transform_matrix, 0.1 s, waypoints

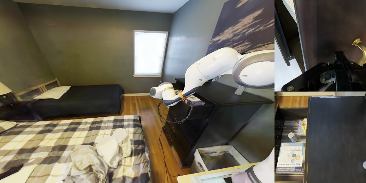R 644 147 -82, 48 -75 -45, -3 49 -87, 0. Camera -47 585 353, 88 -10 -46, -10 -99 2
matrix: -0.874 -0.033 0.484 0.644 -0.435 0.494 -0.752 0.147 -0.214 -0.869 -0.447 -0.082; gripper: 0.000

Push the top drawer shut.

matrix: -0.864 -0.017 0.503 0.649 -0.433 0.535 -0.725 0.080 -0.257 -0.844 -0.470 -0.075
